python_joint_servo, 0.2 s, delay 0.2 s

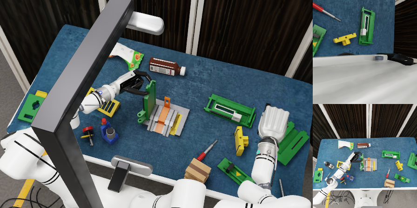R joints 7 -48 30 -117 -63 60 -22, 425 -387 282, 45 30 -84, 88 0 47, 39, tips -14 74 141, -26 128 140, -27 81 80, -45 84 77, -63 89 72. L joints -19 -116 -66 -84 42 1 33, 467 40 209, -4 -100 1, 100 -4 -2, 36, tips 11 75 141, 25 127 140, 30 85 81, 49 88 78, 67 93 74. Camera -295 -242 1502, 47 16 -87, 31 -95 0
right.servo_j([0.123, -0.844, 0.529, -2.040, -1.105, 1.042, -0.390])
right.gripper.move(0.039)
right.move_thumb(-0.014, 0.074, 0.141)
right.move_index(-0.026, 0.128, 0.140)
right.move_middle(-0.027, 0.081, 0.080)
right.move_ring(-0.045, 0.084, 0.077)
right.move_little(-0.063, 0.089, 0.072)
left.servo_j([-0.331, -2.017, -1.143, -1.466, 0.724, 0.026, 0.572])
left.gripper.move(0.036)
left.move_thumb(0.011, 0.075, 0.141)
left.move_index(0.025, 0.127, 0.140)
left.move_middle(0.030, 0.085, 0.081)
left.move_ring(0.049, 0.088, 0.078)
left.move_little(0.067, 0.093, 0.074)

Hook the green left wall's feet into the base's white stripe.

right.gripper.move(0.046)
right.move_thumb(-0.014, 0.074, 0.140)
left.servo_j([-0.324, -2.041, -1.155, -1.449, 0.738, 0.003, 0.584])
left.gripper.move(0.013)
left.move_thumb(0.011, 0.074, 0.141)
